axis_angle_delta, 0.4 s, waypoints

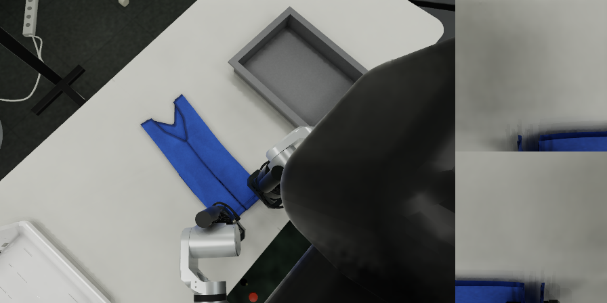R 162 -48 22, 2 25 -97, -100 8 0, 12. L 174 70 22, -2 -25 -97, 100 -8 1, 12. Camera 176 81 922, 16 -17 -97, -73 -68 0

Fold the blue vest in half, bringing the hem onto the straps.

right position: -2.0 0.2 6.4; rotation: 0.11 0.98 0.18 9.1; gripper: 0.0
left position: -2.4 -0.1 6.3; rotation: 0.04 0.98 0.20 9.5; gripper: 0.0
